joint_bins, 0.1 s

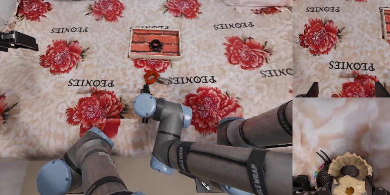R joints -16 -92 -139 -37 74 175, 301 -10 38, 27 -5 -96, -94 19 -28, 51. L joints -43 -53 -111 -85 71 42, 370 374 419, 47 2 -88, 2 -100 -1, 88. Camera 60 1 763, 39 0 -92, -1 -100 0

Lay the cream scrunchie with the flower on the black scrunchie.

127 133 131 120 128 127 33 128 128 128 128 128 128 255
